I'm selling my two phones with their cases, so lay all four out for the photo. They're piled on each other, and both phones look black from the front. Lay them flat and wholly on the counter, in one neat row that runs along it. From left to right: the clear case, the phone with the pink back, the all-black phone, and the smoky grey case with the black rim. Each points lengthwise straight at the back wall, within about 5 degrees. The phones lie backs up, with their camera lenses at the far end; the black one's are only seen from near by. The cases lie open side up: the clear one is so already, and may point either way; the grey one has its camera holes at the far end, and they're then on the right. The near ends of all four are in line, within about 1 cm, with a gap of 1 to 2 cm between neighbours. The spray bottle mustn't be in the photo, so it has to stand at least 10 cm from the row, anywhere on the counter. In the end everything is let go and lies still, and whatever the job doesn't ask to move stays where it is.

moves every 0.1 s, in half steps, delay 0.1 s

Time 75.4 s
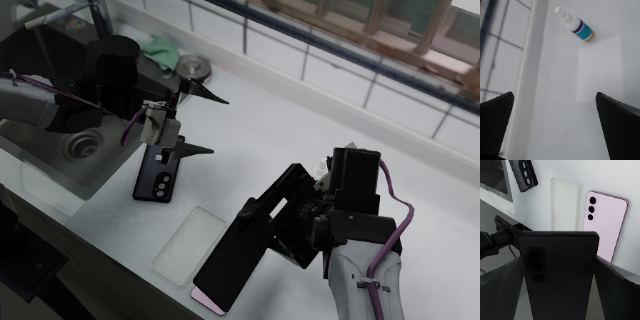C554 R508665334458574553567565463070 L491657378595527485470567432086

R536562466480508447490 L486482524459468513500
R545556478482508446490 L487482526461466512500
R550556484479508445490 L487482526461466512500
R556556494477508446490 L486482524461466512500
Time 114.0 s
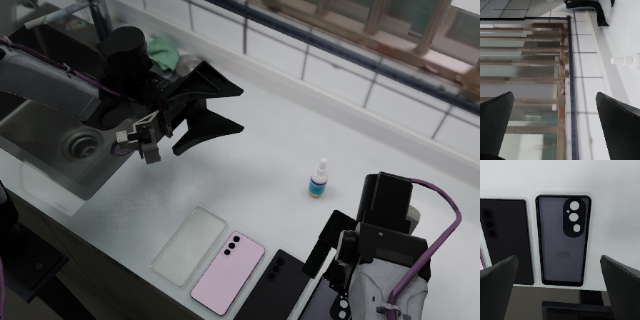C554 R541676315514594532586504450086 L500641373584499446501600500086

R504492507
R504492507
R502492508
R502492508
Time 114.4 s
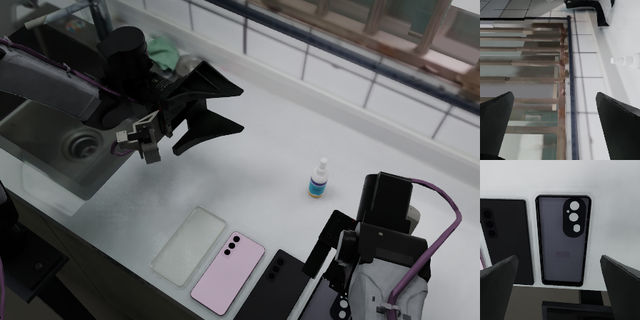C554 R541676315514594532586504450086 L500641373584499446501600500086

R502492508
R504492507
R504492507
R502492508
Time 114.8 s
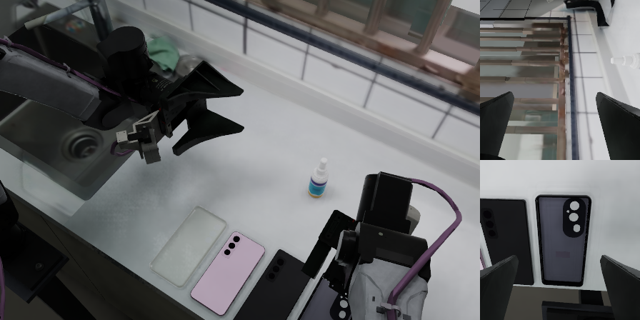C554 R541676315514594532586504450086 L500641373584499446501600500086

R502492508
R502492508
R504492507
R504492507
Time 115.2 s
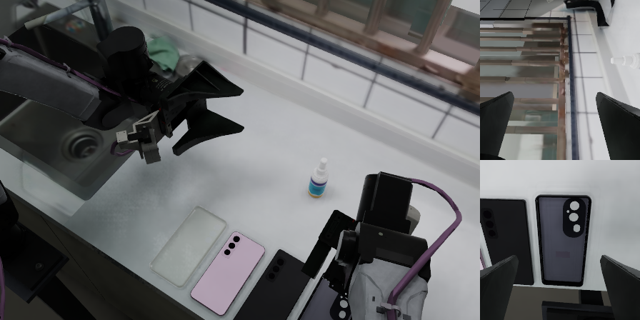C554 R541676315514594532586504450086 L500641373584499446501600500086

R502492508
R502492508
R502492508
R504492507
R504492507
R504492507
R502492508
done
